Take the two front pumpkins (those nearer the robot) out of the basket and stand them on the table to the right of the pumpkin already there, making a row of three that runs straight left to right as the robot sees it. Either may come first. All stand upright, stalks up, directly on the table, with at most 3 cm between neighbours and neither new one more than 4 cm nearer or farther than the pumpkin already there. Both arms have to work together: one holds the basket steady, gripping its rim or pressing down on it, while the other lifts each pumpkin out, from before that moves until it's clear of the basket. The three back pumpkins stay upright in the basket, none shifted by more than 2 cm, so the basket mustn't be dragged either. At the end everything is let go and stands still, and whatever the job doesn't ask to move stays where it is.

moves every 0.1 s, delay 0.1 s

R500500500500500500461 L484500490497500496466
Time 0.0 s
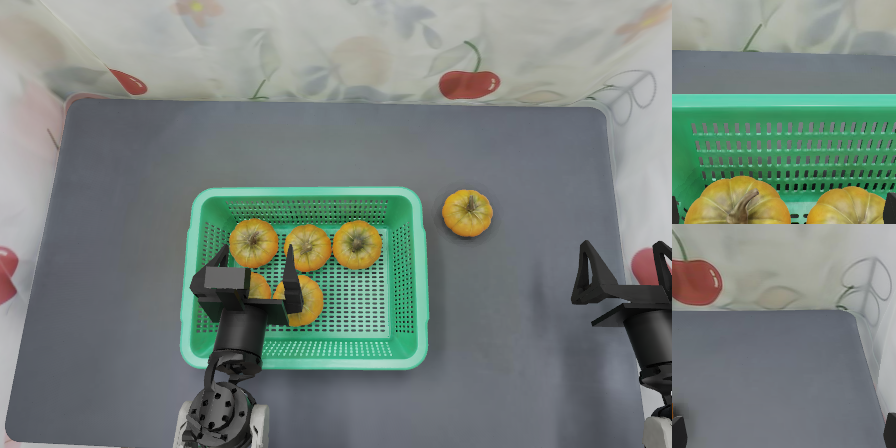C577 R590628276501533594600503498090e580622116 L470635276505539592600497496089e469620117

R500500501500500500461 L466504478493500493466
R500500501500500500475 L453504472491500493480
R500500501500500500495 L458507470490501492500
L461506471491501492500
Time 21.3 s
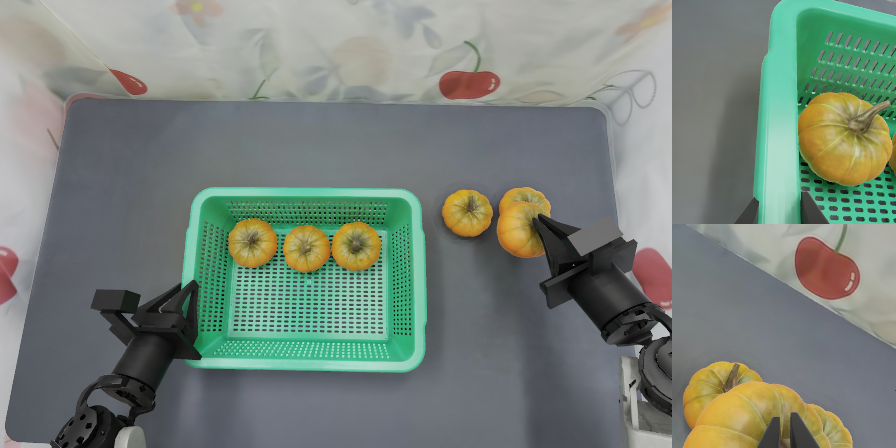C577 R569628285476550583588476540005e581628134 L444643264518554582596473497017e453616112

R559505517502516496496
R551503515502514497496
R544500514502512498496
R535497513502510498496
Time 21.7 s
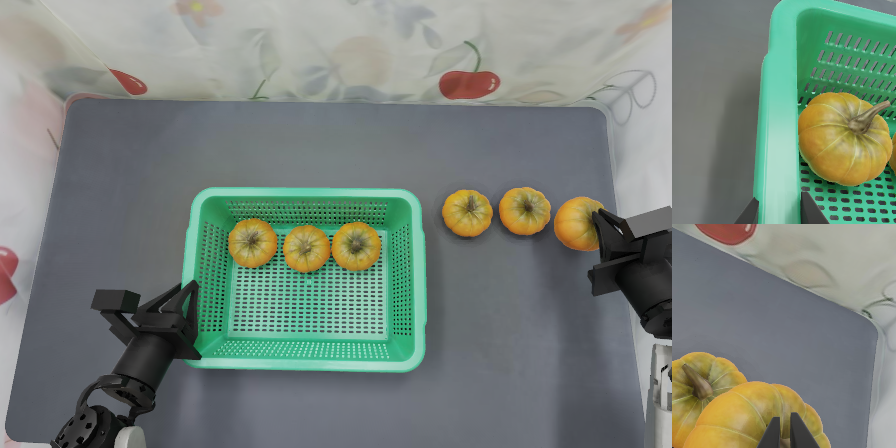C577 R590634288495552585593471523005e579628136 L444643264518554582596473497017e453616112

R530496512502508498496
R517494508502505499496
R508493505502502500496
R502492503
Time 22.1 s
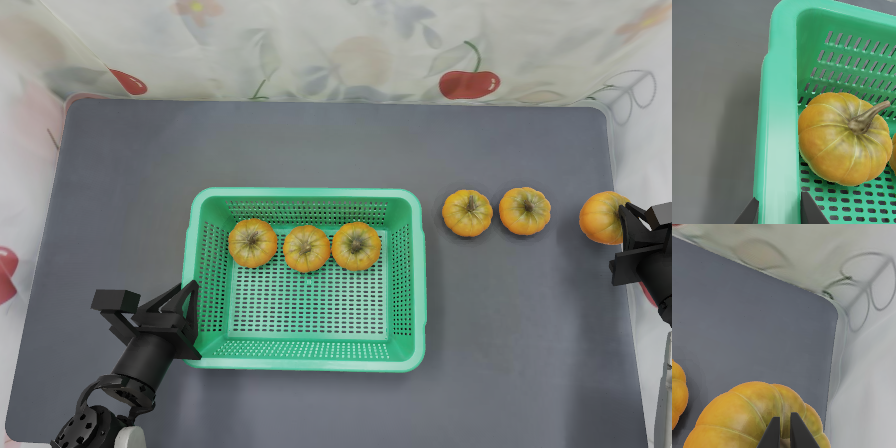C577 R598635290501552585594469517005e579628138 L444643264518554582596473497017e453616112

R502491504
R503492503
R502491504
R501493503
R501495502
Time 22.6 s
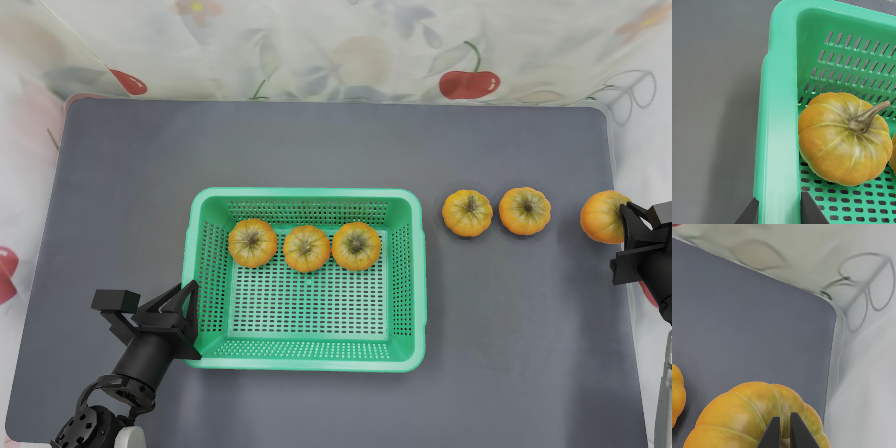C577 R598634290501551586594469517005e579629139 L444643264518554582596473497017e453616112

R501498501
hold
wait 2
R500513504499501498496
R500526509497502496496
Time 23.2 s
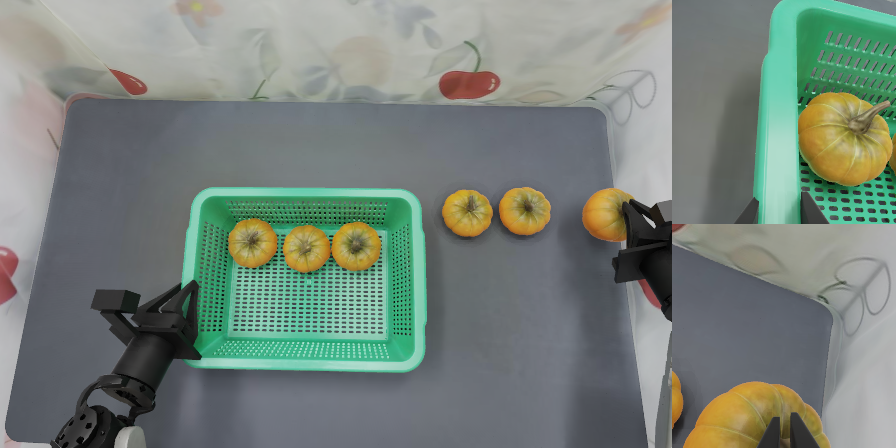C577 R599634291503550586594468515005e579629140 L444643264518554582596473497017e453616112

R498533510495502495496
R496532510496501496496
R499526507497501497496
R500522504497501497496
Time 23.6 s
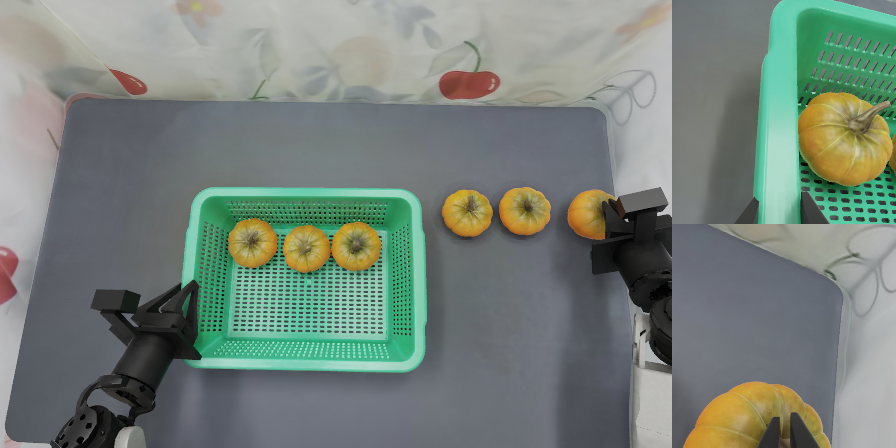C577 R599647295508556583592465515005e578629142 L444643264518554582596473497017e453616112

R499517501498500498496
R498514500498500499496
R499508500
R499504500e505500500
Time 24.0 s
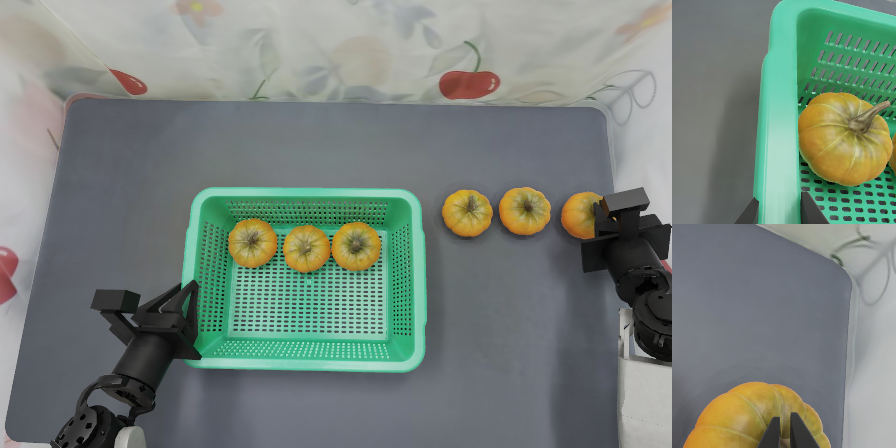C577 R599650295510556582592463515005e578629143 L444643264518554582596473497017e453616112

R498504499e506500499
R498504499
R501504499
R500504499
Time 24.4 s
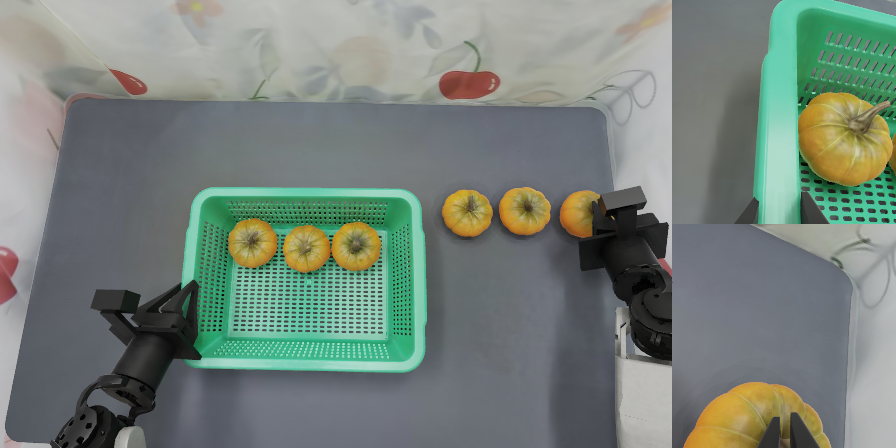C577 R598650296510556582592463514005e578629143 L444643264518554582596473497017e453616112

R500503499
R500503499
R500503499
hold
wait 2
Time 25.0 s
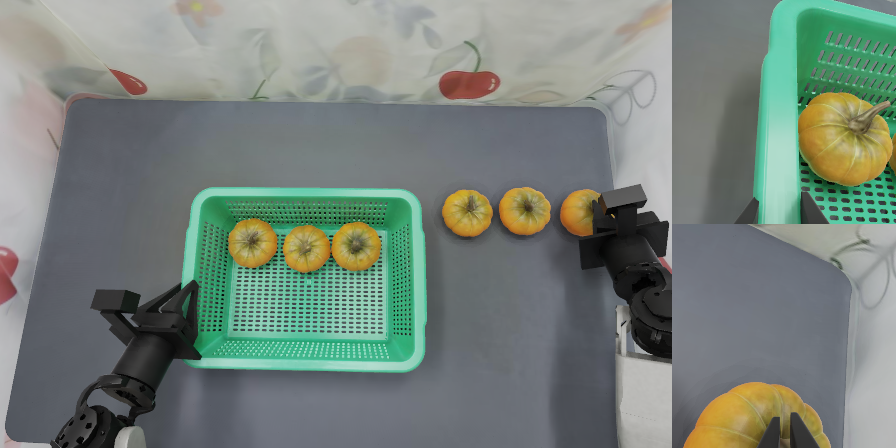C577 R599650296510556582592463514005e579629144 L444643264518554582596473497017e453616112

hold
hold
R499500500500500500540 L500500500500500500533
R499500500500500500540 L500500500500500500533
R500499500500500500537 L500499500500500500522
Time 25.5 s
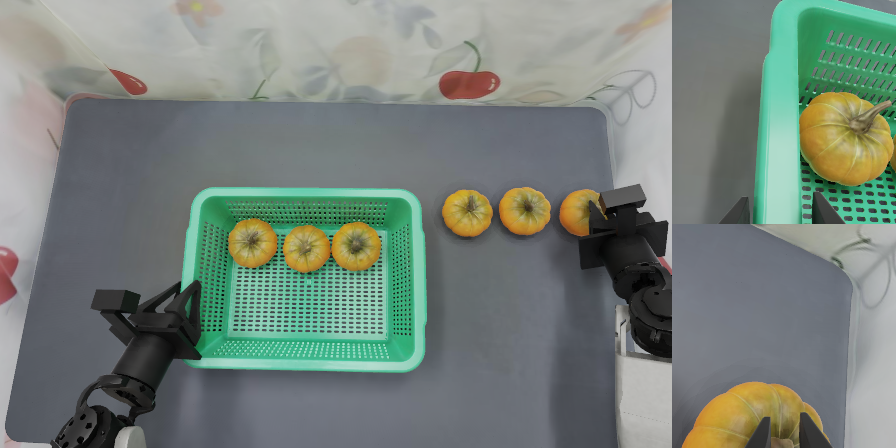C577 R598650296510556582592463515033e579629144 L444643264518554582596473497046e453616112

R500499500500500500517
R500501499500500500506
hold
hold
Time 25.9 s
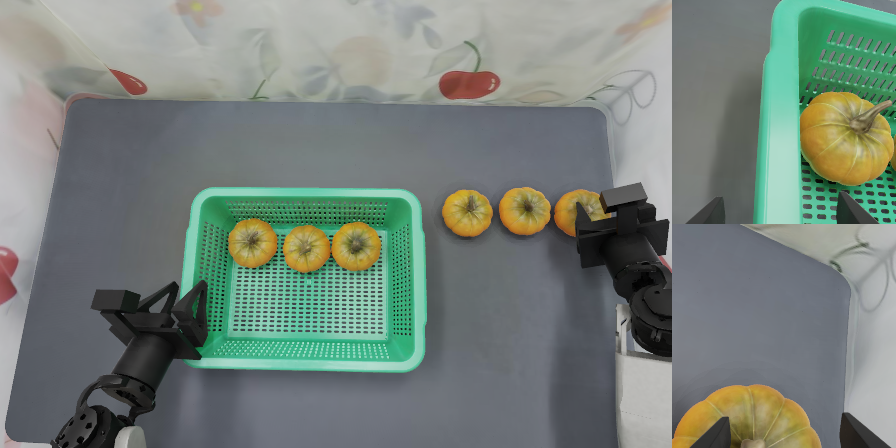C577 R598650297510556582592463514050e578629143 L444643264518554582596473497049e453615111

hold
R501487494502500504500 L500486496502500503500
R501473488505500508500 L499472492504499505500
R497466475507502514500 L495468483505499506500
R490464467508503519500 L488474476505499506500
R482473464507503520500e476489461 L487484473504499506500
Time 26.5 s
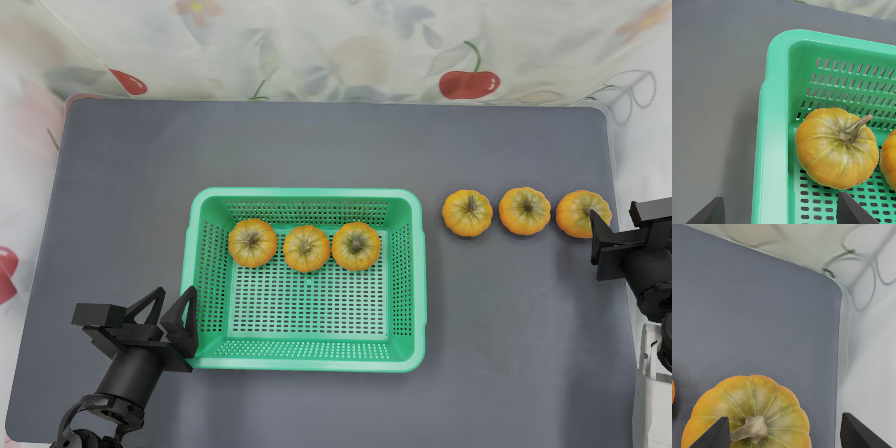C577 R598640288502551586597478511050e574628136 L441631259513549586598481497049e453612106

R482481465505504518500e480487461 L489491475503499506500
R487486471504504513500 L495496485502500503500
R494488476504504510500 L500499494
R494491488503503506500e498494483 Le510503502
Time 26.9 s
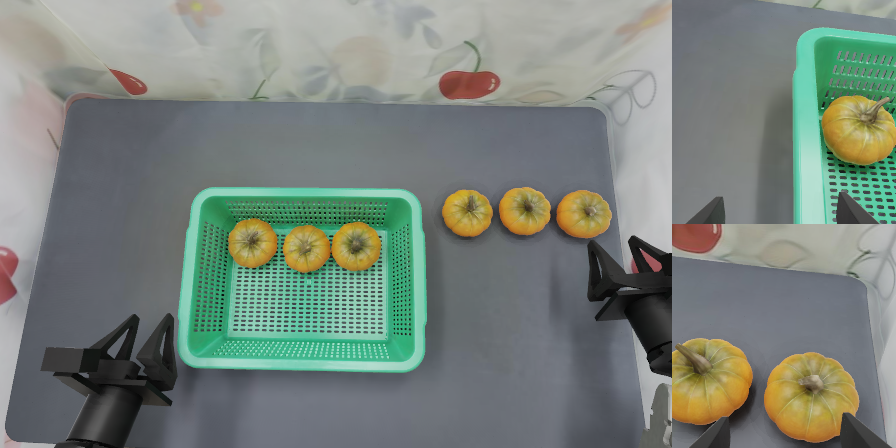C577 R591636276495546589600499506050e567624124 L438631252509549587599486497049e454606098

R498494497502502502500e508498492 L501498501e511504503
R503495501
R504494502
R501494502
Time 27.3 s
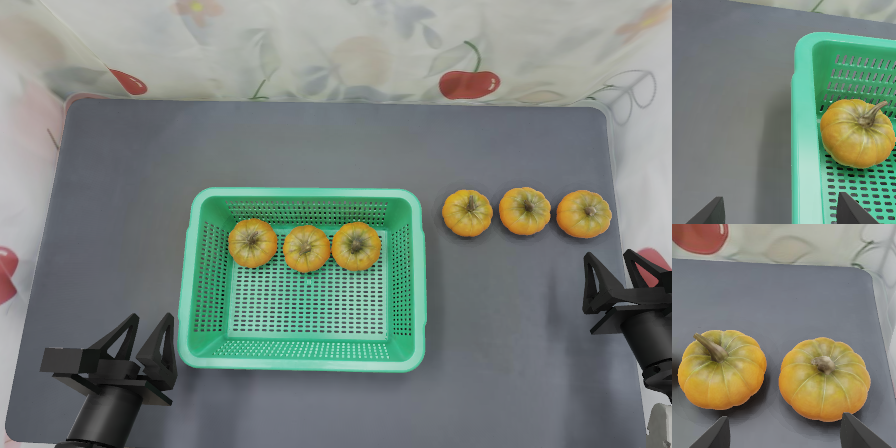C577 R590636274495545589600501505050e566622120 L438630252509548587599486497049e456607099

R501495502
R501496502
R501497502
R500498501
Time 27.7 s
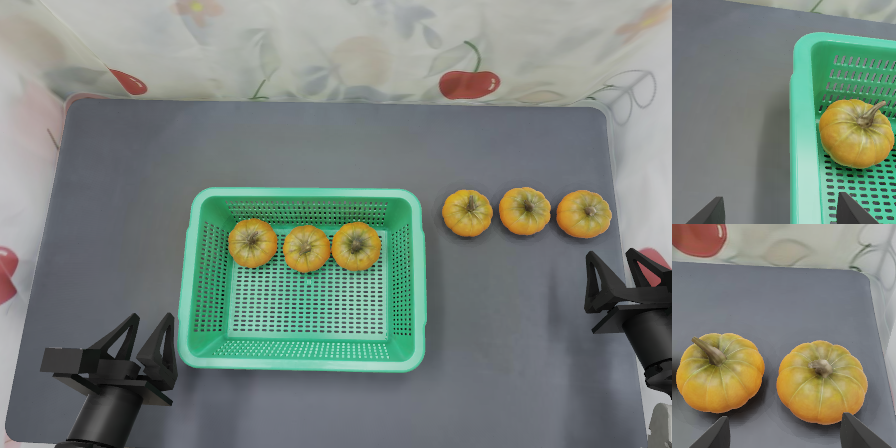C577 R590635274495545589600501505050e566622120 L438630252509547588599486497049e456607099

hold
hold
hold
hold
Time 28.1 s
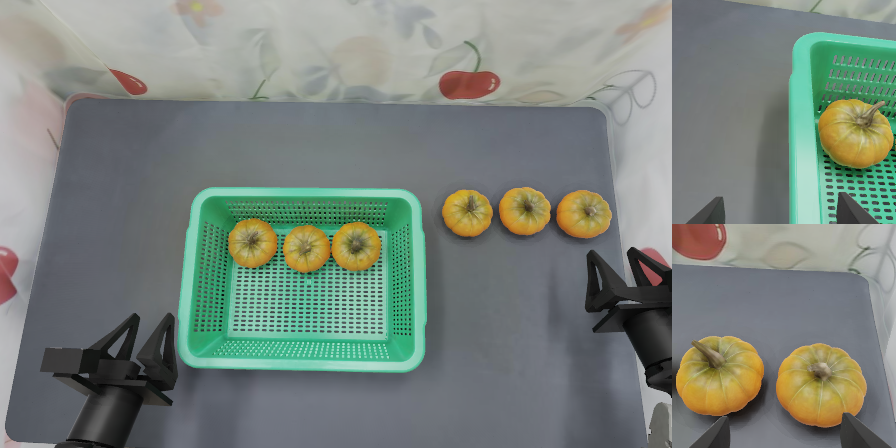C577 R590634274496545589600501505050e566622120 L438630252510547588599486497049e456607099

hold
hold
hold
hold
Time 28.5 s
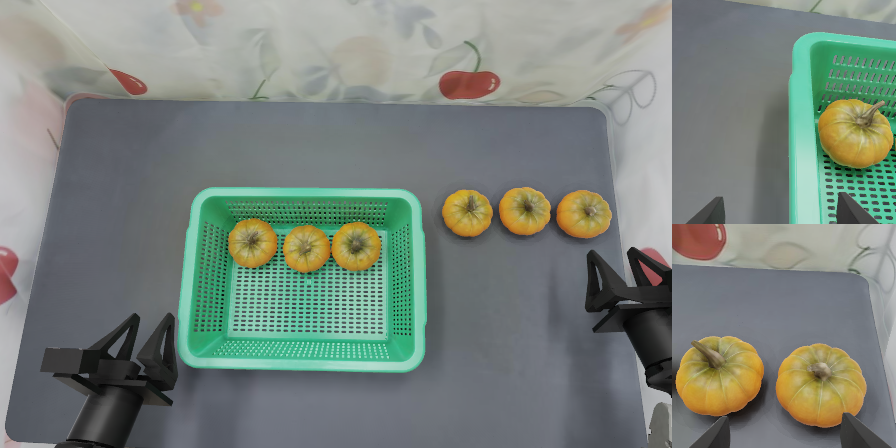C577 R590634274496545589600501505050e566622120 L438630252510547588599486497049e456607099

hold
hold
hold
hold
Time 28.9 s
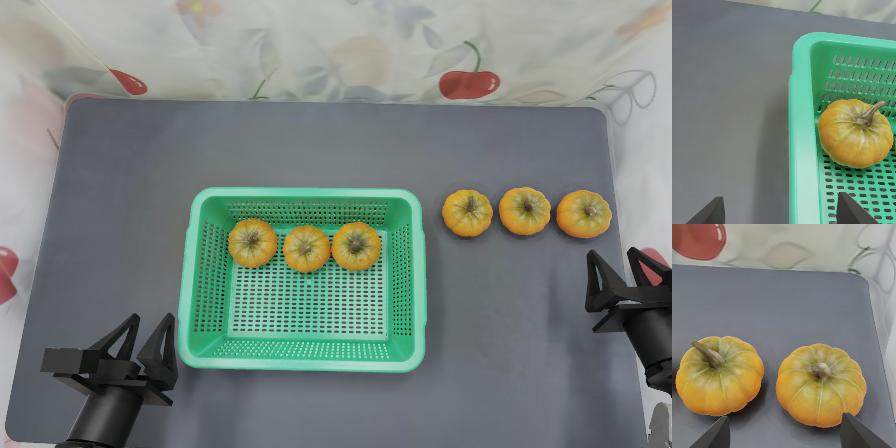C577 R590634274496545589600501505050e566622120 L438630252510547588599486497049e456607099

hold
hold
hold
hold
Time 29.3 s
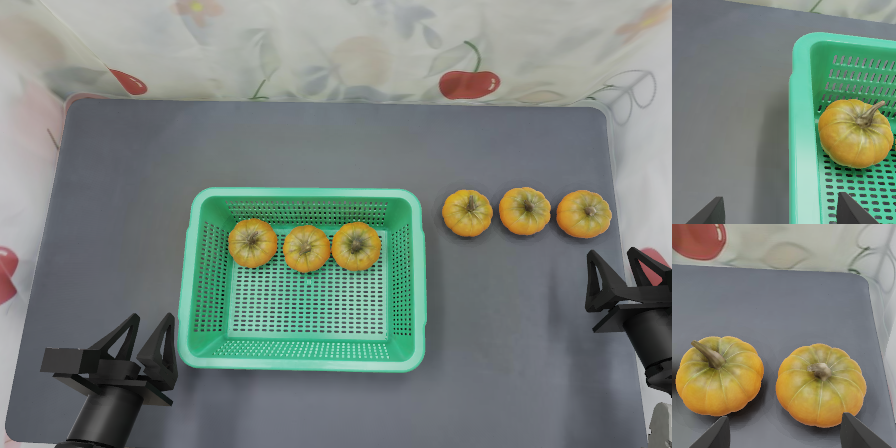C577 R590634274496545589600501505050e566622120 L438630252510547588599486497049e456607099

done
